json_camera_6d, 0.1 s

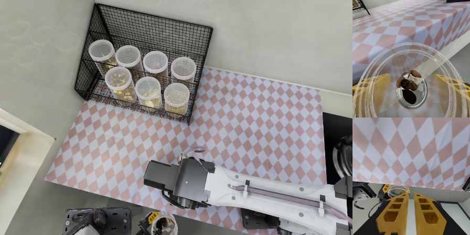R 28 234 565, -1 53 85, 100 8 -3, 8. L -37 367 652, 61 -40 69, 66 74 -16, 81. Camera 694, 1 -39 -92
{"right": {"position": [0.028, 0.234, 0.565], "rotation": [0.089, -0.847, 0.525, 0.996, 0.083, -0.034], "gripper": 0.008}, "left": {"position": [-0.037, 0.367, 0.652], "rotation": [0.444, -0.549, -0.708, 0.660, 0.735, -0.157], "gripper": 0.081}}

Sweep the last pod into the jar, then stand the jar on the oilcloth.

{"right": {"position": [0.074, 0.198, 0.559], "rotation": [0.189, -0.888, 0.419, 0.982, 0.175, -0.072], "gripper": 0.007}, "left": {"position": [-0.027, 0.365, 0.579], "rotation": [0.335, -0.659, -0.674, 0.675, 0.666, -0.316], "gripper": 0.071}}
